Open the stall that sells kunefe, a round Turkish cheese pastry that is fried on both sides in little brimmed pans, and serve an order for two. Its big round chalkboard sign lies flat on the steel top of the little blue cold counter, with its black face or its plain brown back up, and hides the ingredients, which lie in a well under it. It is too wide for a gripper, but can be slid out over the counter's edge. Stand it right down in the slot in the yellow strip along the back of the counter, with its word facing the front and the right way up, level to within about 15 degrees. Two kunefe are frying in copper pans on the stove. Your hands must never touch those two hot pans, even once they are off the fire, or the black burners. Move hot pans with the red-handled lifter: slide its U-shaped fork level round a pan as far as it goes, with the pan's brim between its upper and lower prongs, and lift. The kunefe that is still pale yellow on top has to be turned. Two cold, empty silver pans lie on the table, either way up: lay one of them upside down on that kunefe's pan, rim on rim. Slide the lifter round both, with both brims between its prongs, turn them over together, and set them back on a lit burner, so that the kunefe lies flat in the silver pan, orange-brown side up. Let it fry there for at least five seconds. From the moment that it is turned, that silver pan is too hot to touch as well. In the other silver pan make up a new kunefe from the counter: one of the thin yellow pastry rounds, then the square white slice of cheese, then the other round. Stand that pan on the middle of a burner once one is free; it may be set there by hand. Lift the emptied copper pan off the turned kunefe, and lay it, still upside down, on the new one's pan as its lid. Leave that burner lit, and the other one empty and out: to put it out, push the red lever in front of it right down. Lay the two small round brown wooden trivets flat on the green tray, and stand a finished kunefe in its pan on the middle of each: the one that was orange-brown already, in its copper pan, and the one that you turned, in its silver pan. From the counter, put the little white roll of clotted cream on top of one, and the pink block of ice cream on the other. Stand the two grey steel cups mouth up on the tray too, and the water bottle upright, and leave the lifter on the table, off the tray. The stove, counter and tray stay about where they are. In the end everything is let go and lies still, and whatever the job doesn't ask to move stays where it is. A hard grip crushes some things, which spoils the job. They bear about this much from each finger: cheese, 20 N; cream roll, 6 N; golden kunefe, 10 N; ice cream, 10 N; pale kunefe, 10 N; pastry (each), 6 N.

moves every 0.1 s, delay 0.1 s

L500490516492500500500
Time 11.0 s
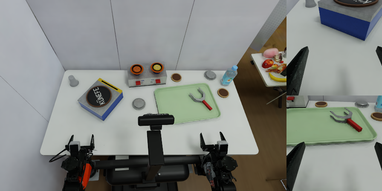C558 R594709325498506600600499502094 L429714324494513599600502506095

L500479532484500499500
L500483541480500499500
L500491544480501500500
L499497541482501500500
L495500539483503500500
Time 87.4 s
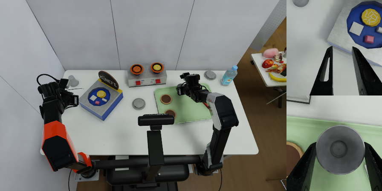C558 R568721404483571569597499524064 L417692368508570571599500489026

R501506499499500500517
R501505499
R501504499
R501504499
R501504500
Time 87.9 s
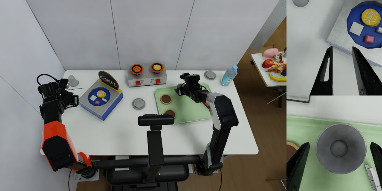C558 R569722404483571568597499524081 L417692368508570571599500489026

R501502500
hold
hold
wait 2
R502492493 L494505512500497500500
R504485485 L487511525500493500500
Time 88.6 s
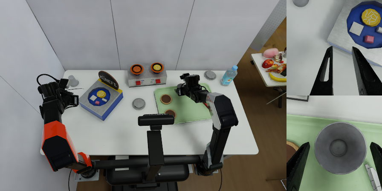C558 R569723403484572568597499524081 L416691369507570572600500491026

R505478481 L484516532499491500500
R503482488 L491513521498496500500
R506483487501502500500 L491513522499496500539
R511482483 L487512528500493500539
R514477479501503500500 L485515533500492500526
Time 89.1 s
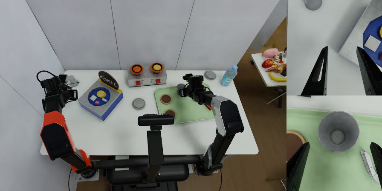C558 R572716396485572567597499523081 L408697381497570572600500504058

R510481488502502500500 L492513522499496499507
R511482486502503500500 L492513522499495500500
R517480483501504500500 L488512528499493500500
R522474479502505500500 L485515534500493500500
R514479487503503501500 L491514523499495500500
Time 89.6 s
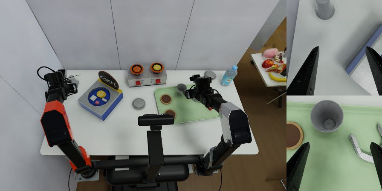C558 R580706388489571570599499517081 L401702394489570570599500516064

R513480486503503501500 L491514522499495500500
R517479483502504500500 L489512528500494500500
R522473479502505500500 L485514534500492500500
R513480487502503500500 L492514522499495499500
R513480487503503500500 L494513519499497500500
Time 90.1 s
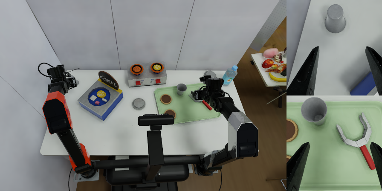C558 R588697381493568573599499510081 L395709405481571568596500526064

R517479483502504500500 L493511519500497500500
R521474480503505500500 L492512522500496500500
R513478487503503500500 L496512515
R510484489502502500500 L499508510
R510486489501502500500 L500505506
